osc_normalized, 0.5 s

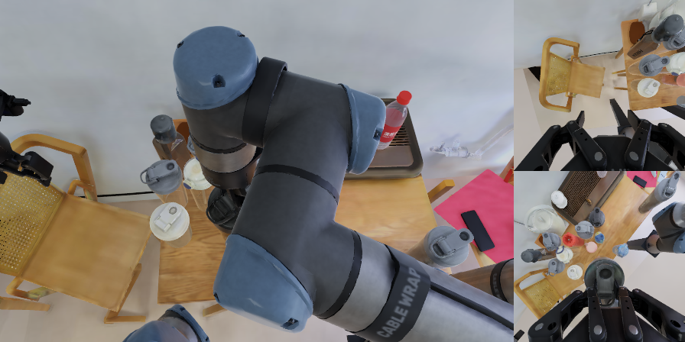R 291 34 450, 0 0 -100, -80 -60 0, 34. L 397 447 354, 0 1 -100, -14 -99 -1, 87. Camera 63 13 997, 45 -3 -89, -7 -100 0

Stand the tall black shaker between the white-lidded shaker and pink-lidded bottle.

[0.207, 0.258, -0.487, -0.001, 0.000, 0.111, 0.99, 0.000, 0.000, 0.000, 0.000, 0.000, 0.000, -1.00]
